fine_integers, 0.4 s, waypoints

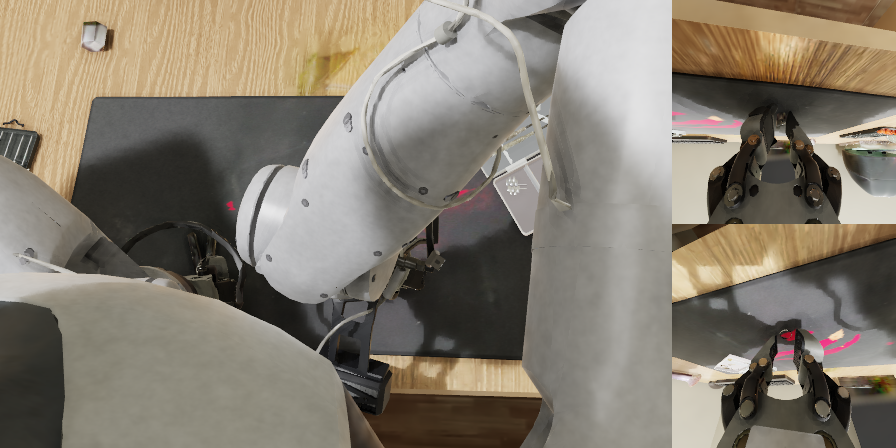R 280 -86 22, 20 -5 -98, 24 97 0, 22. L 264 89 17, 42 5 -91, -12 99 0, 11. Camera 5 -201 849, 36 18 -92, 7 -98 -17
27964,-8573,2161,3615,29181,-330,2226,26351,8943,1731,-1609,26982,389,1050

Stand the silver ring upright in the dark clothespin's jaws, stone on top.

28114,-8583,1379,3620,29150,-343,2324,26343,8929,1735,-1596,26978,378,580
